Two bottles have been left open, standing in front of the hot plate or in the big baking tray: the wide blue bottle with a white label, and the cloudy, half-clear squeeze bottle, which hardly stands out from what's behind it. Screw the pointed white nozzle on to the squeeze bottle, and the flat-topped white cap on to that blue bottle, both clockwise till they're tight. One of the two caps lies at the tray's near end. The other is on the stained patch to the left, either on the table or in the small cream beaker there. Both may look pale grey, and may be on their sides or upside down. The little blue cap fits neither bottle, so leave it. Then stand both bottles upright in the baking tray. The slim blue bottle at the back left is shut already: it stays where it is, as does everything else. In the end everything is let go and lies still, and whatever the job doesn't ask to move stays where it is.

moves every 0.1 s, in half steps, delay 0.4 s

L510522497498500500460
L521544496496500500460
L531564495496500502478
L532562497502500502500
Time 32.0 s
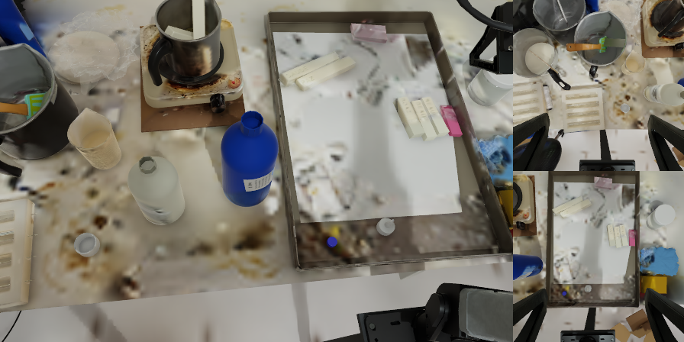C564 R582586332494589546600502510098 L408586302497588547599498511098

L522542504508498505500
L519542508510496505500
L521546510510496503500
L521548508508496503500
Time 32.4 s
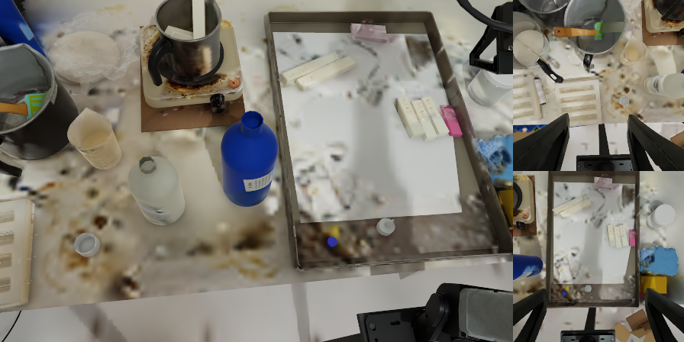C564 R582586332494589546600502510098 L412596300499592540600497508058

L521552508508496503500
L523554510508496503500
L525556509508496503500
L525558509508496501500
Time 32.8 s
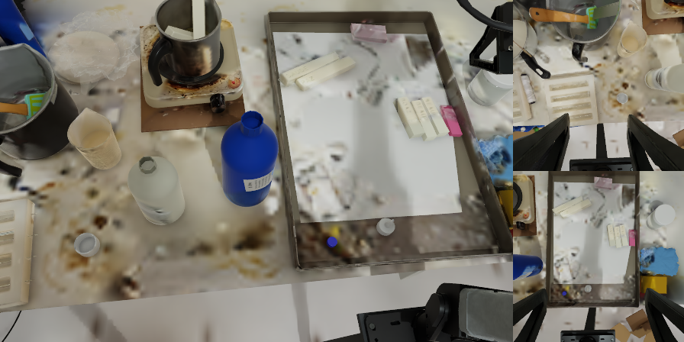C564 R582586332494589546600502510098 L417607298499593537600498507058

L525558509508496501500
L527564509508496501500
L519538512510496501500
L519538512510496501500
